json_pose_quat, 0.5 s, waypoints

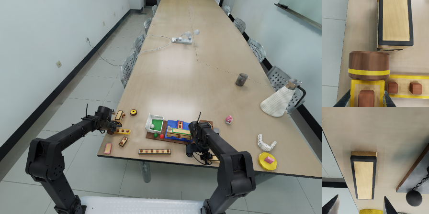R 279 -342 66, -3 -47 -88, 100 -8 1, 44. L 439 242 66, 48 0 -87, -3 -100 -2, 31. Camera -64 -69 820, 67 0 -74, 2 -100 2
{"right": {"position": [0.279, -0.342, 0.066], "rotation": [0.166, 0.714, 0.658, -0.175], "gripper": 0.044}, "left": {"position": [0.439, 0.242, 0.066], "rotation": [0.004, -0.968, 0.016, -0.250], "gripper": 0.031}}

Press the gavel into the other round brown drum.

{"right": {"position": [0.277, -0.347, 0.068], "rotation": [0.175, 0.710, 0.655, -0.188], "gripper": 0.043}, "left": {"position": [0.438, 0.241, 0.058], "rotation": [0.002, -0.967, 0.014, -0.254], "gripper": 0.000}}
